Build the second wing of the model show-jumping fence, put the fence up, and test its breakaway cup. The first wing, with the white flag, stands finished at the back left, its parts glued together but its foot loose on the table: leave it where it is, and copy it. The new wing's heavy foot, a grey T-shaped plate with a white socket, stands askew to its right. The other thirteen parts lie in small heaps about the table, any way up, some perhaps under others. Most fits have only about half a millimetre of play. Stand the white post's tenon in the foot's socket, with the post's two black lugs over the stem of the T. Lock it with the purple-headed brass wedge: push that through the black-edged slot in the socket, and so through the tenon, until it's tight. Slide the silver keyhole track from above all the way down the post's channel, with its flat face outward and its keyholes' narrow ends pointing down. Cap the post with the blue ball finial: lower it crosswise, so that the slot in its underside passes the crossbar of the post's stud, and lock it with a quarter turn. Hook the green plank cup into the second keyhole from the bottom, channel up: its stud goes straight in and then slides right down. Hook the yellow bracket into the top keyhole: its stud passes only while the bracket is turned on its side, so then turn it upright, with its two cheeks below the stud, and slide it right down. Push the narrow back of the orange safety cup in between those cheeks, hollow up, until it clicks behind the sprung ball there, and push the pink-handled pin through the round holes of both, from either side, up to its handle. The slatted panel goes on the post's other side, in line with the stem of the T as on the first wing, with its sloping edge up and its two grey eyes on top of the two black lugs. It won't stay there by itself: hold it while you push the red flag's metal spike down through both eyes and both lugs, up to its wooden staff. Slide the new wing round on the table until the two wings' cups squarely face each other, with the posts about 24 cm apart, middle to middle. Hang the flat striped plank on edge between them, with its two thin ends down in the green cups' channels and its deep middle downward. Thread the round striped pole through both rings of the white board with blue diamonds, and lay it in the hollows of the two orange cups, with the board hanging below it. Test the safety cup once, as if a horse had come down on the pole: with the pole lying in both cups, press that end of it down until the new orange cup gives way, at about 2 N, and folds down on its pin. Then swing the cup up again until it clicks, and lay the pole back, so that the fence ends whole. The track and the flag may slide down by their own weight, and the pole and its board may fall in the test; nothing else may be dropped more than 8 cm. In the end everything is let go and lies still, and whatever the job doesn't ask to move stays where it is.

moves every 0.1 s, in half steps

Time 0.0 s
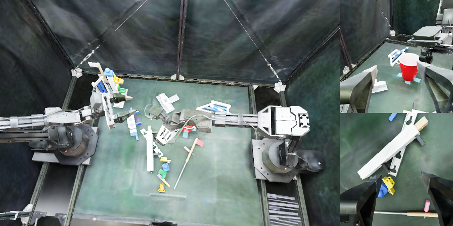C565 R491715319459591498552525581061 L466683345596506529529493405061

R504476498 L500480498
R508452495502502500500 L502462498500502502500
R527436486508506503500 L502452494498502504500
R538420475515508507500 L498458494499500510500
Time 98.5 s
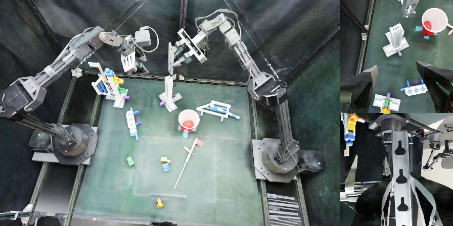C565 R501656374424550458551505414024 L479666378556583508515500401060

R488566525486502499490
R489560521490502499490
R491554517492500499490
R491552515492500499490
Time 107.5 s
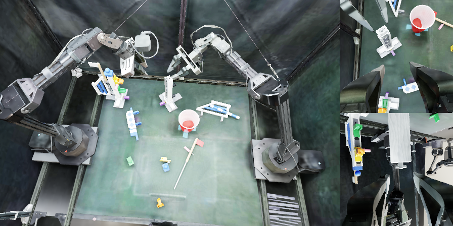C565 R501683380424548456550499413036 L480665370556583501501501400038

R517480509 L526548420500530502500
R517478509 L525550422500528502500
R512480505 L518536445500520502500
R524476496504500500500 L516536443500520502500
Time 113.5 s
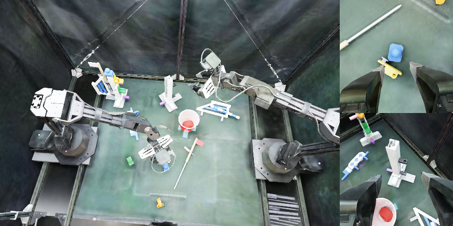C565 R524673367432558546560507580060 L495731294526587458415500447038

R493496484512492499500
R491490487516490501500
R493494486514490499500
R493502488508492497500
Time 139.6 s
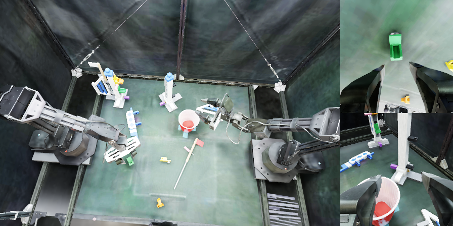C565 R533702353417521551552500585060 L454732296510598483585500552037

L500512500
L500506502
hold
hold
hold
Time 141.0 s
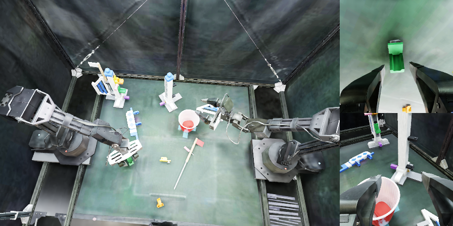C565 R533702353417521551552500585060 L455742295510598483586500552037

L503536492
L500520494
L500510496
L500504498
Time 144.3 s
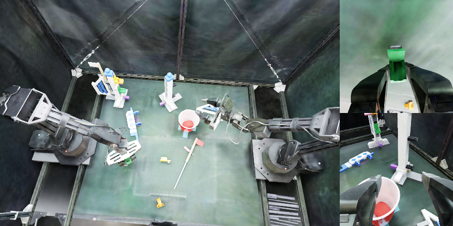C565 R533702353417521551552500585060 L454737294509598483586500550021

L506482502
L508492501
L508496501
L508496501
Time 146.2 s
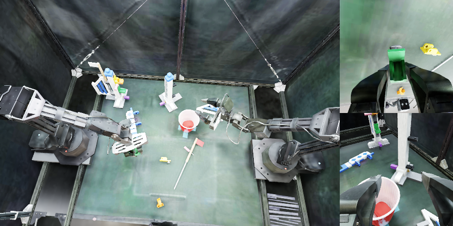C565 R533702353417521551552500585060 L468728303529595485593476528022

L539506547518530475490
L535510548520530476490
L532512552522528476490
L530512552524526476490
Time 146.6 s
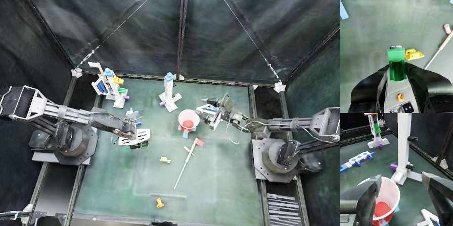C565 R533702353417521551552500585060 L476728311542590490591459507022

L528510556527526478490
L524510556527526480490
L522508559529524482490
L522506559531524482490
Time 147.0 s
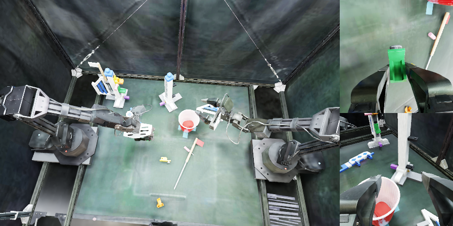C565 R533702353417521551552500585060 L482728321553585497584447485022

L518506559533522484490
L516504559535522483490
L512504561537522485490
L513502563537520487490
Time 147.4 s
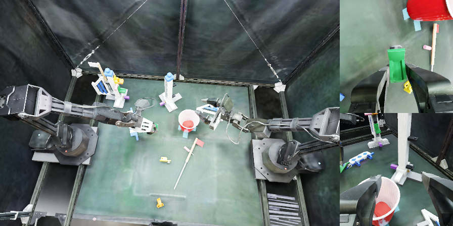C565 R533702353417521551552500585060 L486728332562579506574444462022

L509502564537518489490
L506500562539518489490
L504498562541518491490
L503496564544518493490
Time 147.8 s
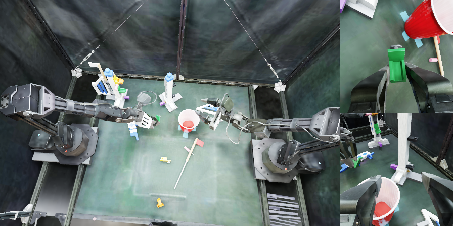C565 R533702353417521551552500585060 L488727343568571516565451442022

L500496562544516495490
L498494562542514495490
L494494563542510497490
L492494563542510499490
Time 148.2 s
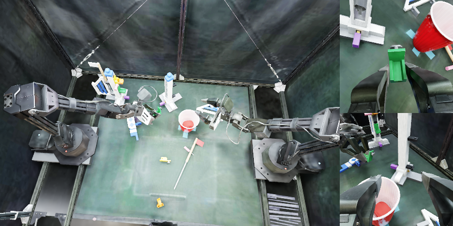C565 R533702353417521551552500585060 L489725354572563527557466426022

L493490565542510501490
L492492563542508501490
L494490563544508503490
L494490559540506503490
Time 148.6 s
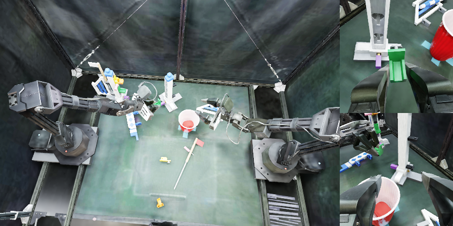C565 R533702353417521551552500585060 L489723365574555538553487416021

L495494544528504504490
L504496534520502503490
L514494529516504501490
L520490527512502499490
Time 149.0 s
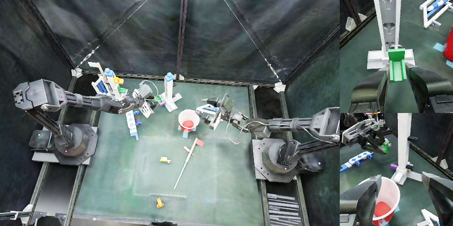C565 R533702353417521551552500585060 L490723371574552542552497414021

L516490525510502499490
L513490517510502499490
L513492513508502499490
L515494513
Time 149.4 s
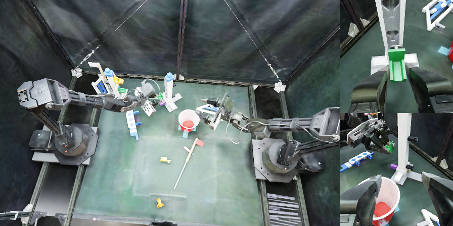C565 R533702353417521551552500585060 L492722374574551544551500414021

L515494513
L515492513
L511494507
L506494504
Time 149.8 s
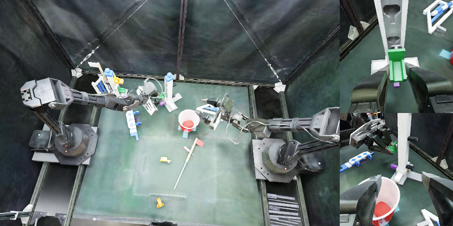C565 R533702353417521551552500585060 L494722375574551544551500414021

L502492502
L500492504
L500494502
L502492502
L502494502
L502492502
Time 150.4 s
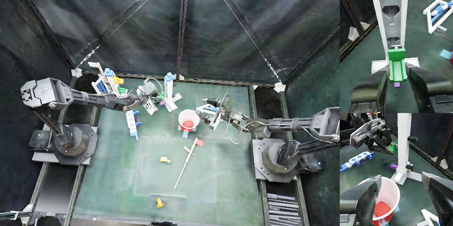C565 R533702353417521551552500585060 L494722375574551544551501414021

L502496502
L502494502
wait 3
L500498504
L500494506
L500494506
L500496502
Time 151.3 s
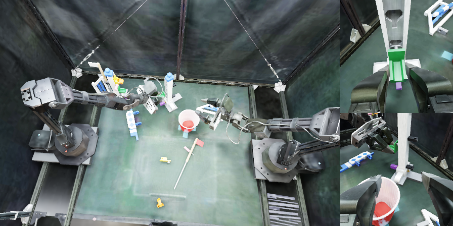C565 R533702353417521551552500585060 L494722376574550544551501414021

hold
L500496498
L502496498
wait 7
L502498502
L502500502
hold
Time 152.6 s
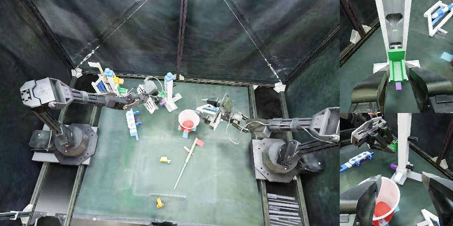C565 R533702353417521551552500585060 L495721376574550544551501414022

hold
hold
L500504500
L502502502
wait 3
L504506502
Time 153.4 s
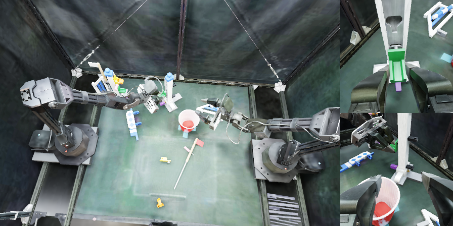C565 R533702353417521551552500585060 L495720376575550544551501414022

L506504504
L506504506
L506504506
L506504504
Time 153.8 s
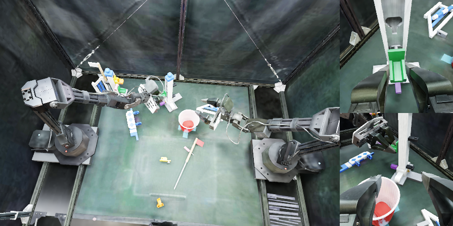C565 R533702353417521551552500585060 L496721377574550544551501414022

L506506506
L506502506
L506500506
L502502504
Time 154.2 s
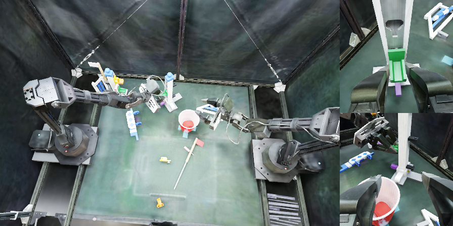C565 R533702353417521551552500585060 L497721377574550544551501414022

hold
hold
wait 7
L500506500
L500512500
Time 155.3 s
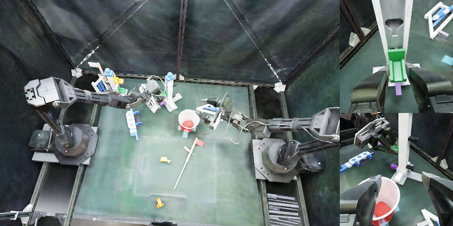C565 R533702353417521551552500585060 L498721378574550544551501414022

L500510500
L500512500
L498516498496500500490
L498516498
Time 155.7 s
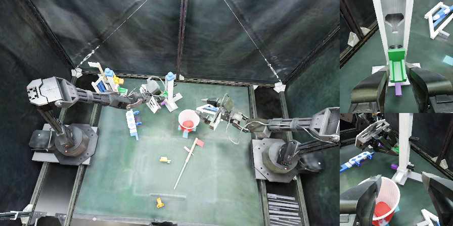C565 R533702353417521551552500585060 L498723378575550544551500414022

L496518498
L498510498
L498504498
L498506498
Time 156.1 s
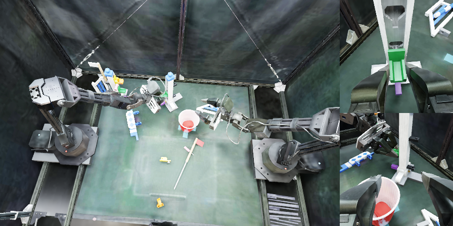C565 R533702353417521551552500585060 L498724378575550544550500414022

L496504498
L496504498
L496504498
L498502498
L498502496
L496506496
L498502498
L498502498
hold
L498502498
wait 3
R513488489 L498502498500500502514
R529476482 L498502498500500502514
R550470468 L494500494500500500512
R561470462 L494490496
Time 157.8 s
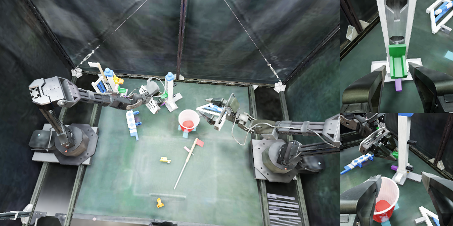C565 R538696350417520551552500585060 L496726377574552544551500414034

R548482469 L496488496
R548484469 L493478492
R554480464 L485474489
R552480466 L481468485
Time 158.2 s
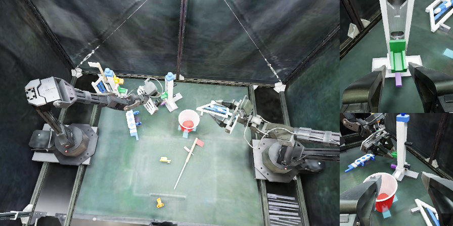C565 R547690345417519552553500585060 L494724376574552544551500414034

R544488469 L481470483
R525502480 L482464475504506504500
R509510487498498494500 L485456463505512510500
R499514492498498494500 L507468453507522518511
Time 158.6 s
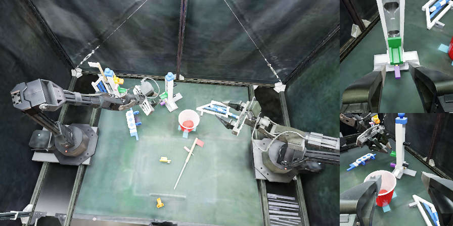C565 R552688343417520552553500585060 L490720372573554542548504412037

R497516492496498496500 L522486448508530524510
R495514492 L535498449508532526506
R496514494 L539494453510534523500
R496510494 L541496451510536521500
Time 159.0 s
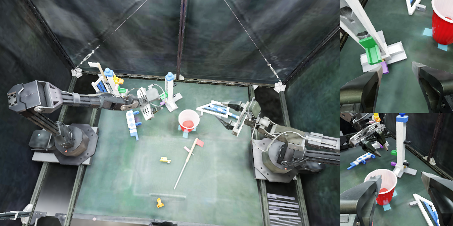C565 R552689342417521552553500585060 L493721364570565531529514405044

R498508496 L539500455510536521500
R500504498 L539504453512538523500
L535504449510538523500
L535504449510538521500
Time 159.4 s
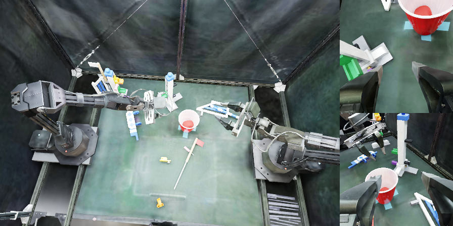C565 R552689342417521551552500585060 L497723355565574519504522403044

L533502450509538519500
L530500448507538520500
L528500448507540518500
L526500448507540518500
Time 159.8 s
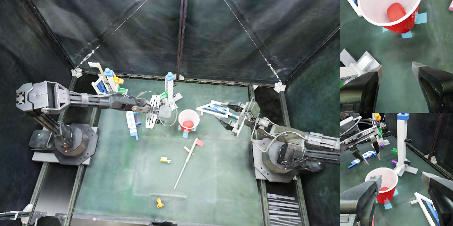C565 R552690342417521551553500585060 L500725347558581509477526406044

L524498446505540518500
L522496446505540516500
L520496446505540516500
L518494449505540516500
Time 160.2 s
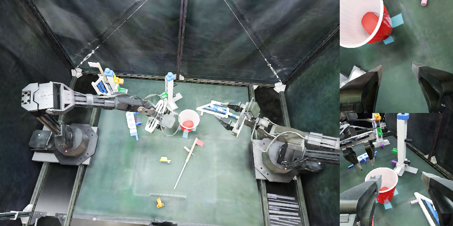C565 R552690342417521551553500585060 L501726338548588498452525416044

L516494445505542516500
L514494447505542514500
L512492447505542512500
L510490447505542512500
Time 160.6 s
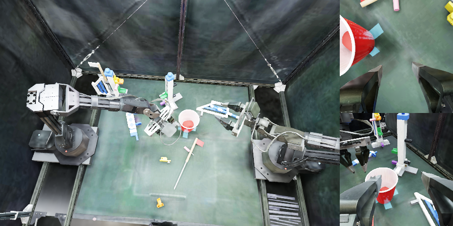C565 R552690342417521551553500585060 L501726330538592490431521431044

L508490445503542512500
L504492446503542512500
L504490448503542512500
L502488448503544512500
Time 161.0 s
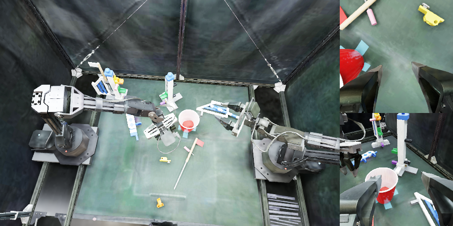C565 R552690342417521551553500585060 L500726322526595484414515452044

L502488448501544510500
L498488448499542510500
L496488450499542510500
L496490448499544510500
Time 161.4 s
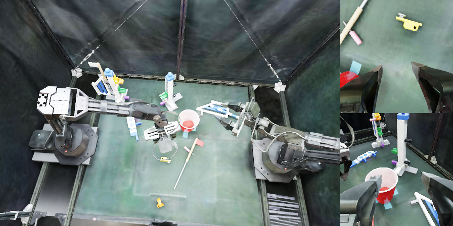C565 R552690342417521551552500585060 L498726314513597479403508476044

L494492448499544510500
L494500448497544508500
L494508450497540508500
L497508460496528506500
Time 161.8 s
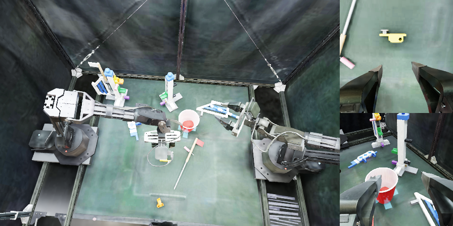C565 R552690342417521551552500585060 L495728307501597476400501500044

L502510472496516502500
L507512479498508498500
L507514485
L505514484
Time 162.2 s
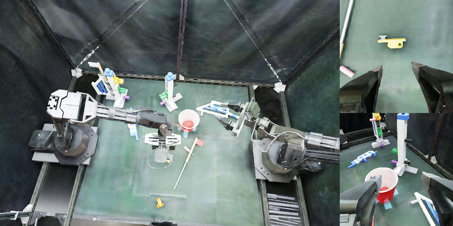C565 R552690342417521551552500585060 L495731305500597476400501504044

L501514484
L499516486
L499516486498504502500
L499512486
